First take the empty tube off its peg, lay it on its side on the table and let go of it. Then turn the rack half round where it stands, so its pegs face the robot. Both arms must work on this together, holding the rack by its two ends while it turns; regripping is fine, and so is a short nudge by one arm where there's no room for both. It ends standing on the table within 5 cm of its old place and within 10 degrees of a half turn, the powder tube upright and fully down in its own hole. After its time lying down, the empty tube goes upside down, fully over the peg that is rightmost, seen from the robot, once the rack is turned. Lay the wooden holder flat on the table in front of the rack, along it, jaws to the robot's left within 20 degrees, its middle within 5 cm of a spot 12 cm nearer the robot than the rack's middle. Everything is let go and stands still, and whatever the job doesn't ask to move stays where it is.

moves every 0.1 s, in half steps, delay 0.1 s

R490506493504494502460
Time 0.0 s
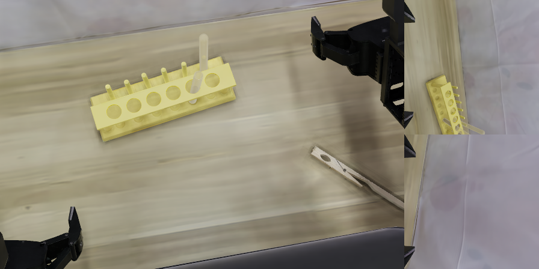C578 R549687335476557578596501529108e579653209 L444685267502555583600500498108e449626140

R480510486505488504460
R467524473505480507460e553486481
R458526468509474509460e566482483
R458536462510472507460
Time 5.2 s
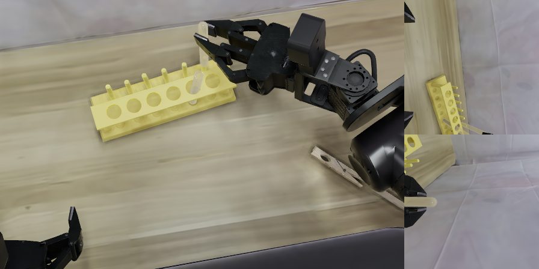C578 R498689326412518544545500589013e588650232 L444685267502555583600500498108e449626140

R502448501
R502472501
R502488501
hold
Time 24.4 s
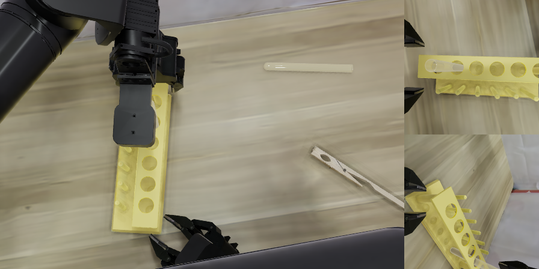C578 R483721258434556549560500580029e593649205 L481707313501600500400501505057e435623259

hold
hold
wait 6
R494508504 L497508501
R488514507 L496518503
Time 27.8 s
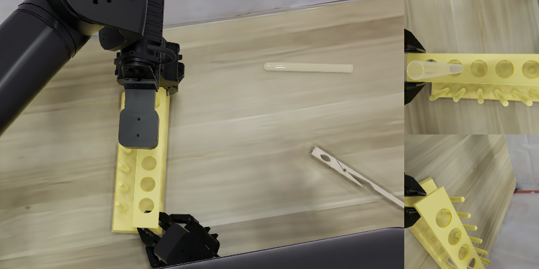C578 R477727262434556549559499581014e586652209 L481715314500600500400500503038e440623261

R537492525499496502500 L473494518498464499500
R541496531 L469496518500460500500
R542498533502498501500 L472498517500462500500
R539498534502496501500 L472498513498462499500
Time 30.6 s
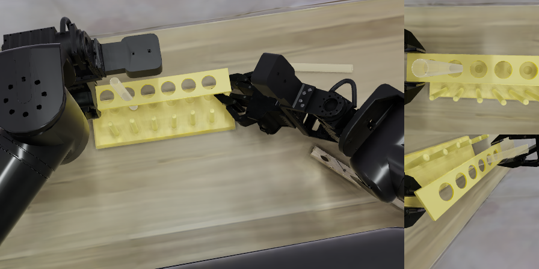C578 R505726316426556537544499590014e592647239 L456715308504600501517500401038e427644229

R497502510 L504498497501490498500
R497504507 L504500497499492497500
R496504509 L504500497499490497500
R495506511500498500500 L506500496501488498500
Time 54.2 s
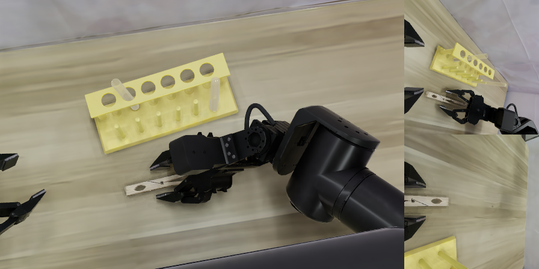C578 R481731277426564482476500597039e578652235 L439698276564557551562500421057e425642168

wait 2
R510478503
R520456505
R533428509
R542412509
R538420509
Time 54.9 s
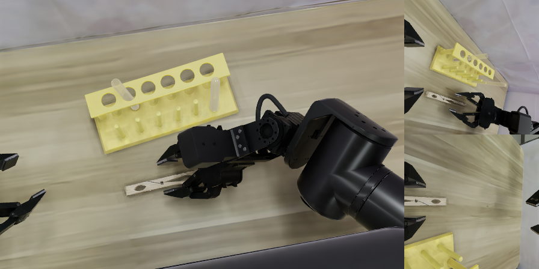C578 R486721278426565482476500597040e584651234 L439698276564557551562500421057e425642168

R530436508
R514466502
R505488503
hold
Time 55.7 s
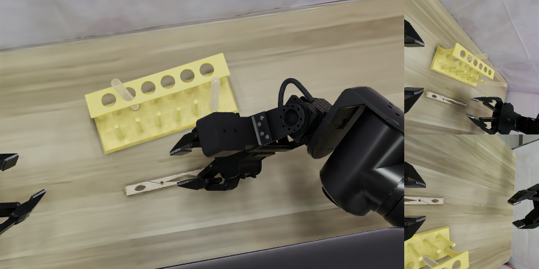C578 R490710280426565482476500597040e591649232 L439698276564557551562500421057e425642168

hold
hold
hold
hold
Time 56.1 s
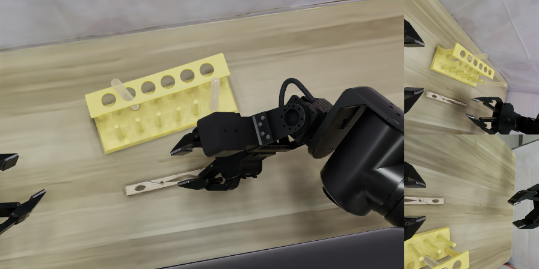C578 R490710280426564482476500597040e591649232 L439698276564557551562500421057e425642168

hold
hold
hold
hold
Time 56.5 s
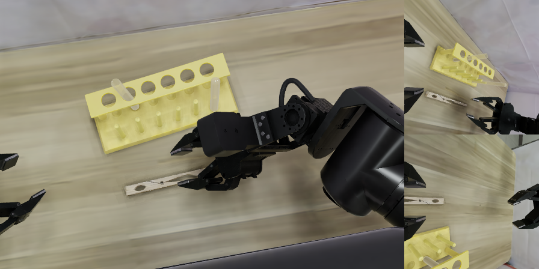C578 R490710280426564482476500597040e591649232 L439698276564557551562500421057e425642168

done
